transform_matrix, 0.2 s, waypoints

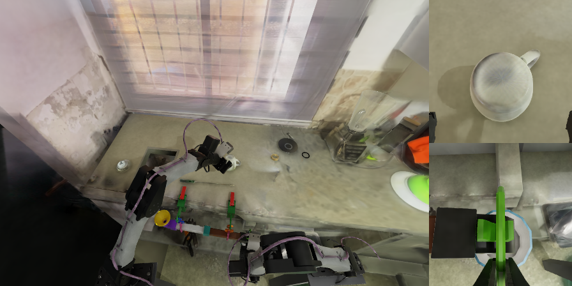R 114 -116 -135, 64 -15 -76, -21 -98 1, 5. L 461 -7 94, 42 -56 -71, -80 -59 0, 89. Camera -79 64 875, 64 -3 -77, -4 -100 0
right matrix: 0.739 -0.214 0.639 0.114 -0.155 -0.977 -0.147 -0.116 0.655 0.009 -0.755 -0.135; gripper: 0.005
left matrix: 0.423 -0.804 0.417 0.461 -0.574 -0.594 -0.564 -0.007 0.701 -0.001 -0.713 0.094; gripper: 0.089

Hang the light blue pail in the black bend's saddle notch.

right matrix: 0.740 -0.211 0.638 0.114 -0.165 -0.977 -0.131 -0.112 0.652 -0.008 -0.759 -0.143; gripper: 0.000
left matrix: 0.422 -0.804 0.418 0.461 -0.573 -0.594 -0.564 -0.008 0.702 -0.002 -0.712 0.094; gripper: 0.090
